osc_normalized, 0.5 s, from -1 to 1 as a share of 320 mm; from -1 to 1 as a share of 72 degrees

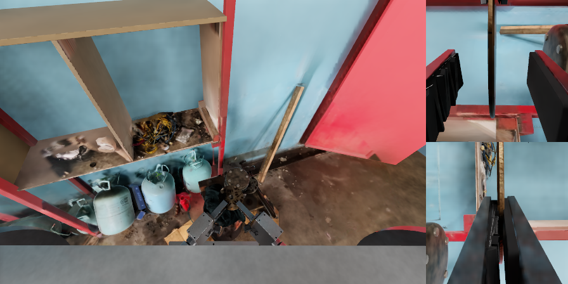R 312 -105 230, 77 64 -1, 0 0 100, 3. L 308 -39 229, 74 -67 0, 0 0 -100, 37. Base. Camera 61 -1 929, 64 0 -77, 0 -100 0

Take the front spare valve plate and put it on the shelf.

[0.000, 0.000, 0.000, 0.000, 0.000, 0.000, 1.00, 0.009, -0.011, 0.003, -0.002, -0.002, 0.000, 1.00, 0.000, 0.000, 0.000]
